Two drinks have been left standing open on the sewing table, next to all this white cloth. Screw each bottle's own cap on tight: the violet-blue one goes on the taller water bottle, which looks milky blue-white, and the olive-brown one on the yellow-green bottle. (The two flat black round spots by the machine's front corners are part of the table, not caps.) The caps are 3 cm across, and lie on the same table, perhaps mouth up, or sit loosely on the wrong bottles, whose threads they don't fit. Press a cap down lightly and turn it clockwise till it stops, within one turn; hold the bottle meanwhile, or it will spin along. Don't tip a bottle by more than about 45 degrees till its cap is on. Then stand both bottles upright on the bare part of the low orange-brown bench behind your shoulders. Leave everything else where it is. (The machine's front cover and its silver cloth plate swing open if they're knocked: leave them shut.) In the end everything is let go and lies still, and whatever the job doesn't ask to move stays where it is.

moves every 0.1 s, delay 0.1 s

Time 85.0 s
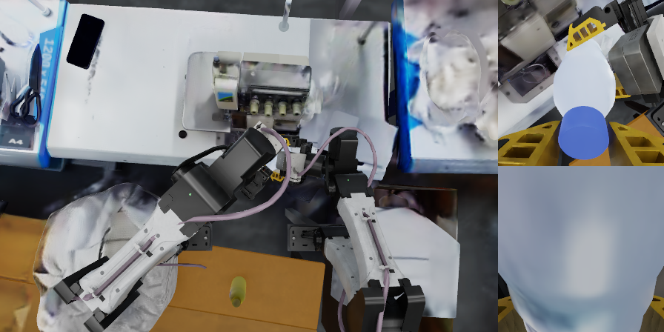C586 R512684270412541524514474596067 L503657262535591524571491430031

R499498499 L505506501508524508490
R499498499 L504506500505518506490
R499497500 L504506501504515505490
R499498500 L504506501504513505490
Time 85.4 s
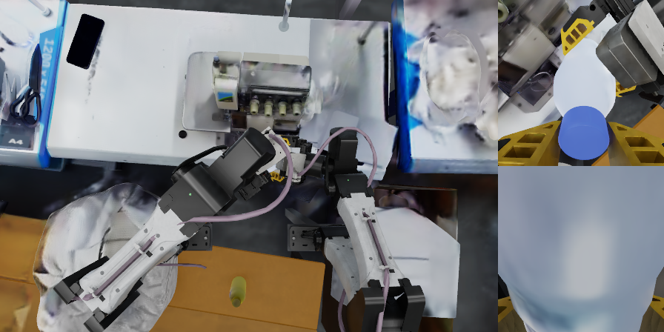C586 R511684270412541524514475596067 L503657262535590524561497420030

R499498500 L504507501503512505490
R499498500 L504506501503511505490
R499497500 L504506501502509504490
R499497499 L504505500502508503490
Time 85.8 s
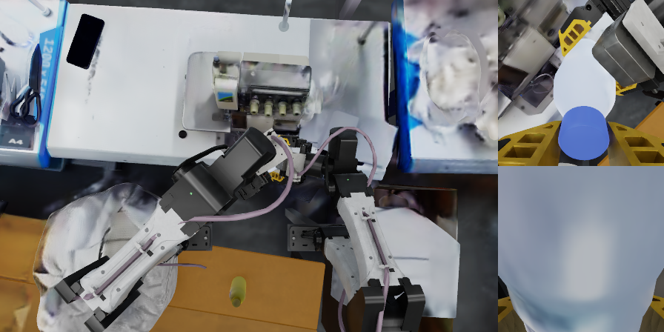C586 R511684270412541524514475596067 L503657263535591524557499418030

R499496499 L504505500502508503490
R499496499 L503505500502507503490
R499496499 L503505500502507503490
R499496499 L503505500502507503490
R499497499 L503505500502507503490
R499497499 L503505500502507503490
R499497499 L503505500502507503490
R499497499 L503505500502507503490
R499497499501499502528 L501501499501504502490
R499497499501499502528 L499496499500501500490
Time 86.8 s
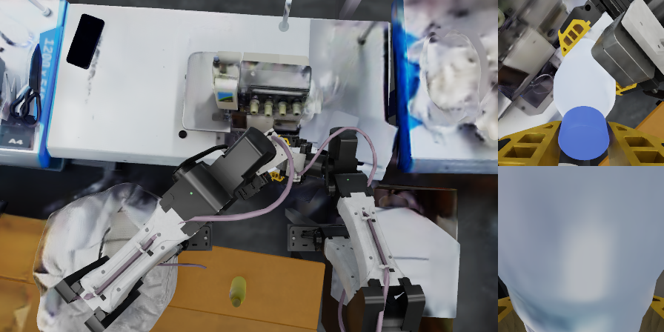C586 R511684270412541524514475596069 L503657263535591524556500417030

R500499499500500501523 L499496499
R509526501493507493500 L499487501502498496490
R525529502491510489500 L500483501503498495490
R539524499491511488500 L501483502503497494490
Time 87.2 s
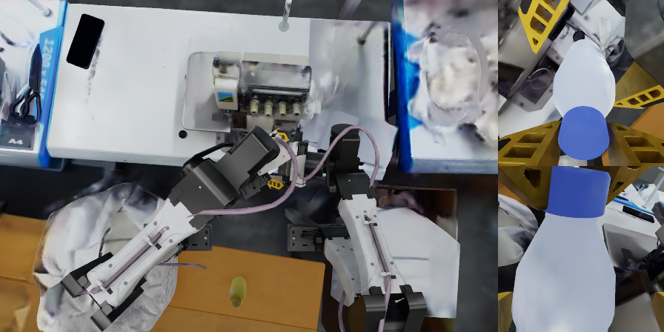C586 R508675268405528517508470595094 L503661262531593520553500415029

R547513500497509488500 L501483502503497494490
R548501504507504488500 L501482502503497494490
R534506506511501487500 L501483502503497494490
R520514505513498486500 L501483502503497494490
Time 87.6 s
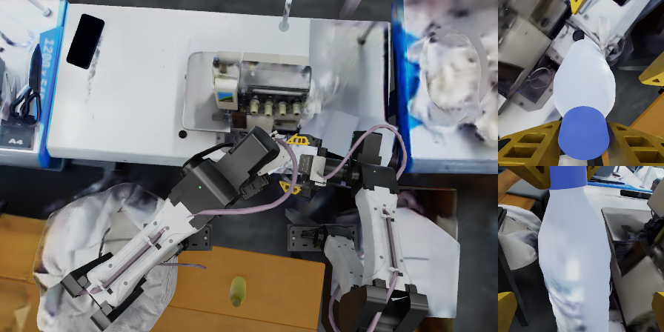C586 R520673266407530522517483597094 L503661262531593519553500415029

R511519501506498487500 L501483502503498495490
R510521499499500488500 L502485502503498495490
R510521499496501488500 L502490501502499497490
R509521499494502489500 L500496501
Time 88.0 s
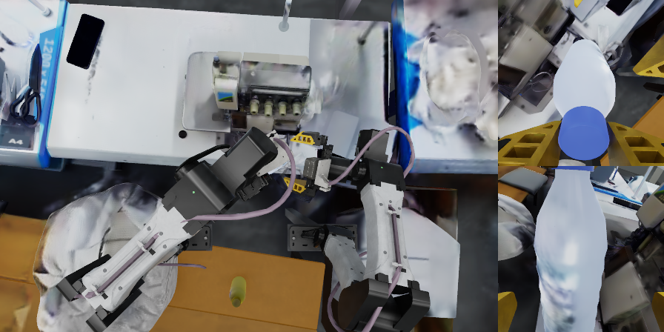C586 R522672266407528523514470594094 L503657262535591522554500416029

R509521499494501489500 L492498489501502503490
R507519499495501489500 L483498476502504506490
R506516499496501491500 L475497467503505509490
R505512499498501492500 L479499474504504508490
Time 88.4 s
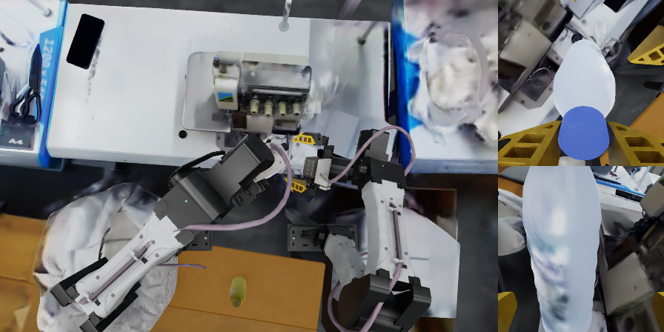C586 R523674266408533523514472595094 L500654257534592522553501415029

R503509499498500494500 L482510474501503510490
R502506499498500496500 L483521472499502514490
R501503499 L480527464496502517490
L483524475497501514490
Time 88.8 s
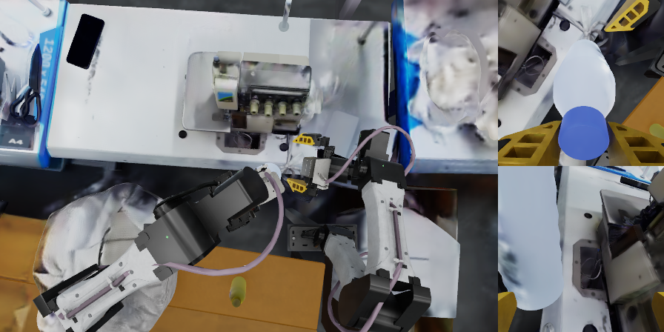C586 R524677266411539523512473595094 L496653246531593520546504411029

L490525478496499511490
L495530476495498511490
L496537468491499513490
L495532475492498512490
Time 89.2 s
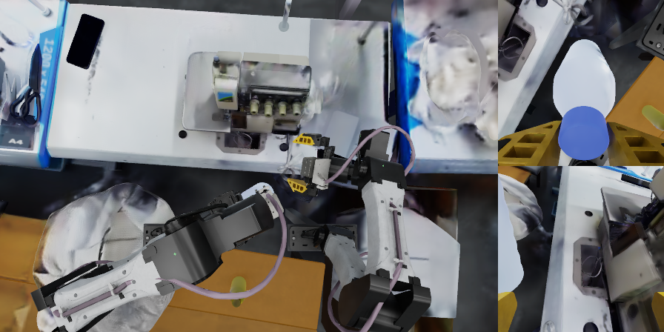C586 R524677266411539522512473596094 L495657235526596514543501410029

L497533476491497512490
L500537474489498512490
L503544469487498513490
L503539474488498512490
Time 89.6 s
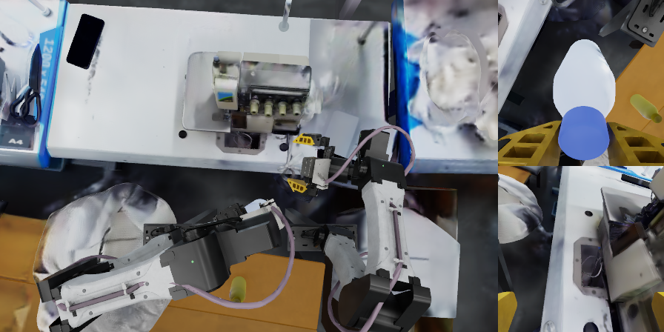C586 R524677266411539522512473596094 L496663227522597506544496410029

L503539473488498512490
L503541471488498512490
L504546467487499512490
L499540472488499513490
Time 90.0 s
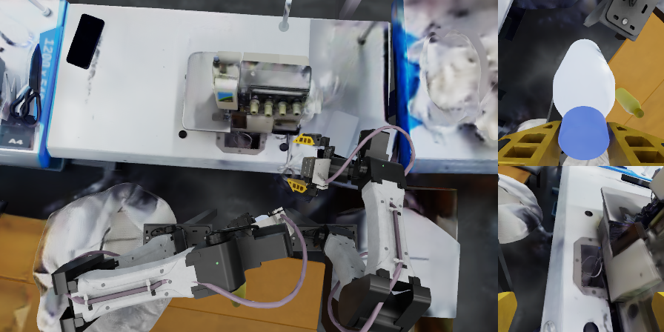C586 R524677266411539522512473596094 L501670219520598496544488411029

L497539470489498513490
L499540468490498512490
L501545464490498512490
L495539470491498513490
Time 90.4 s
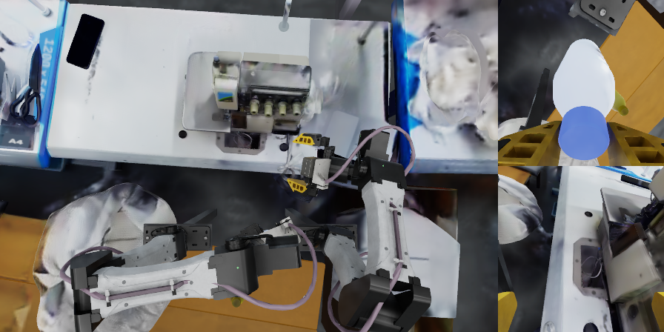C586 R524677266411539522512473596094 L505678211518598487545481413029

L492539470493498514490
L493540468494498513490
L496544464494498513490
L490539471495498513490
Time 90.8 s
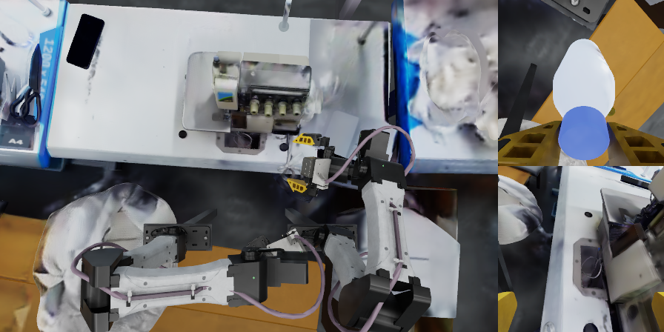C586 R524677266411539523512473596094 L509685201516597482546476414029

L488539471497498514490
L489540469499498513490
L492544465500498512490
L487539476501497513490
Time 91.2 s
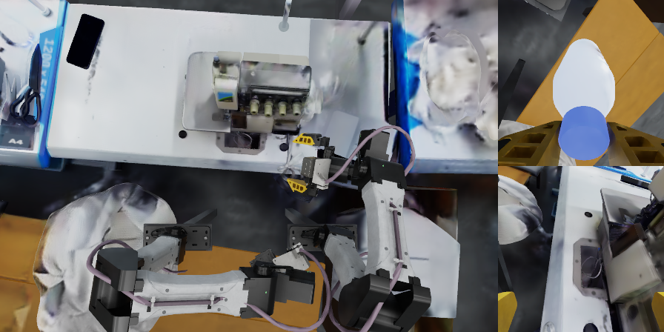C586 R524677266411539523512473596094 L512692190514597478546474415029

L485539478504497513490
L487541476506497512490
L490545470507497511490
L487539480506497511490
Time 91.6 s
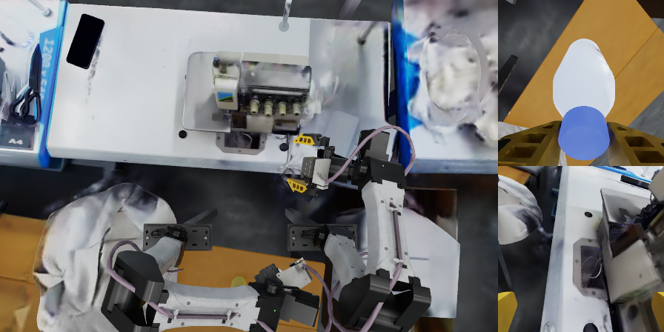C586 R524677266411539523512473596094 L514699180511597478547476415029

L488536483508496510490
L493535481510496507490
L496538474512497506490
L496531481510498506490
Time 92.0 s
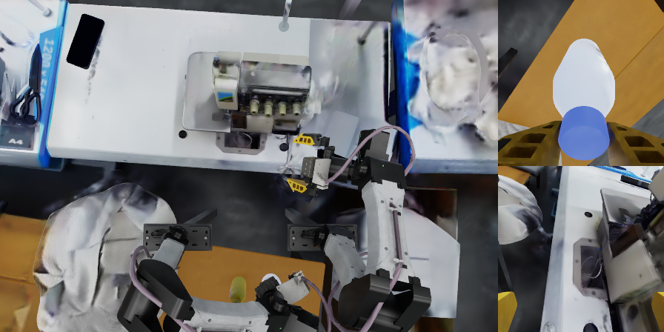C586 R524677266411539523512473596094 L514707170507598482549482415029

L498529482510497505490
L500530480511497504490
L501535474513497504490
L498531483511498504490
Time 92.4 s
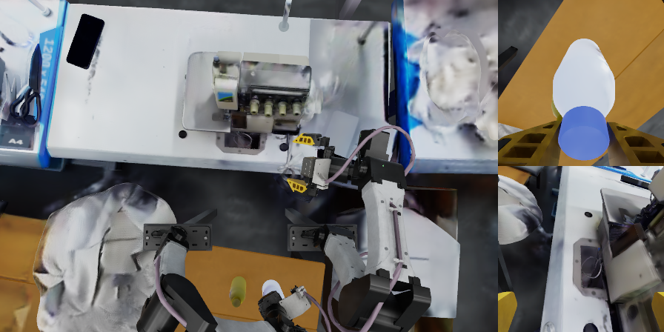C586 R524677266411539523512473596094 L516713160505599488550487415029

L497534487511497504490
L498537488512497503490
L498539489513498503490
L495542492512499503490
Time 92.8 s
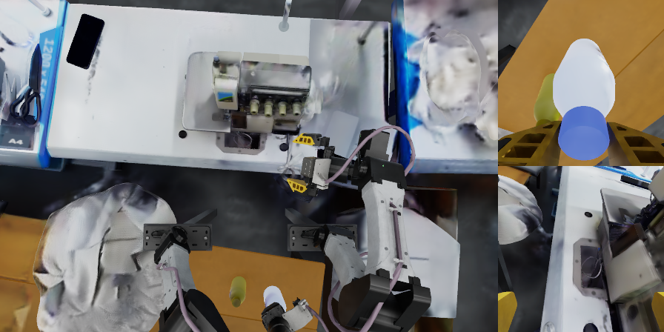C586 R524677266411539523512473596094 L518720150503600492552491415029

L494542498511499503490
L495537504510499502490
L493534510509499502490
L492532512509500502490
